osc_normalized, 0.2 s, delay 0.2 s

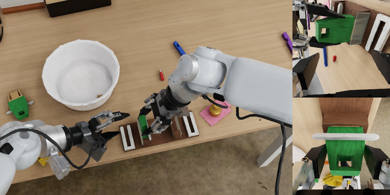R 556 -2 71, 2 50 -86, -100 3 -1, 52. L 570 51 84, 23 -84 -50, -20 46 -86, 80. Camera 181 80 1010, 44 -11 -89, -24 -97 0

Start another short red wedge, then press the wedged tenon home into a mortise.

[0.006, 0.012, 0.024, 0.014, -0.007, 0.004, -0.29, 0.000, 0.000, 0.000, 0.000, 0.000, 0.000, -0.58]
